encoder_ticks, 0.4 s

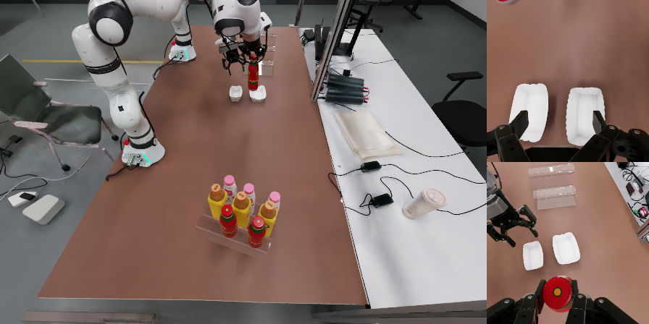R joints 24 1 -1 -109 31 125 -69, 550 -184 381, 11 53 -84, 98 -21 0, 36. L joints -4 24 -43 -124 34 170 17, 451 14 173, 27 -44 -86, -96 -9 -25, 81. Camera 534 -1246 930, -2 59 -80, 100 4 0
2323,2059,2040,807,2406,3473,1268,36,2002,2316,1562,632,2438,3980,2242,81

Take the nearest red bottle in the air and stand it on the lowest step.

2352,2099,2072,789,2427,3521,1227,0,2239,2509,1320,727,2320,3904,2465,82
